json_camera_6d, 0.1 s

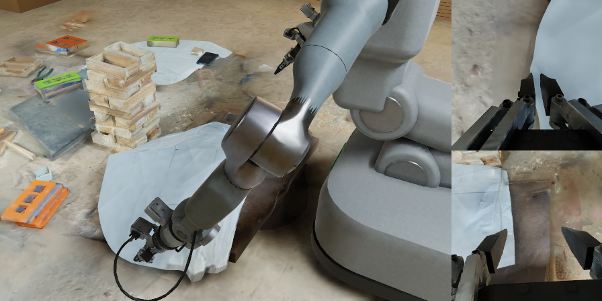R 196 -295 1528, -58 58 57, 42 -40 82, 70. L -240 290 1122, -58 47 67, 43 -52 74, 9. Camera 927, 0 -82 -57
{"right": {"position": [0.196, -0.295, 1.528], "rotation": [-0.700, -0.714, 0.009, 0.416, -0.397, 0.818], "gripper": 0.070}, "left": {"position": [-0.240, 0.290, 1.122], "rotation": [-0.695, -0.712, -0.100, 0.428, -0.522, 0.738], "gripper": 0.009}}

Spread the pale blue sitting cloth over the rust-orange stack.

{"right": {"position": [0.196, -0.295, 1.528], "rotation": [-0.701, -0.713, 0.009, 0.415, -0.398, 0.818], "gripper": 0.070}, "left": {"position": [-0.239, 0.292, 1.122], "rotation": [-0.696, -0.711, -0.099, 0.428, -0.521, 0.738], "gripper": 0.000}}
